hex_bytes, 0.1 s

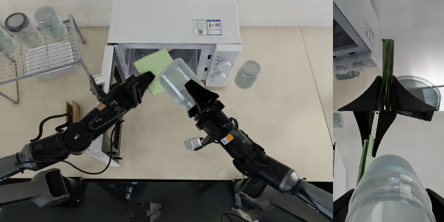R 41 498 255, -66 -27 70, 15 -96 -22, 75. L -55 507 297, 65 15 75, 27 -96 -5, 7. Camera 866, -2 93 38, 100 2 0

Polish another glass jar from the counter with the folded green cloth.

7F48028017ED7FDA09A8F800800800800800800FFF
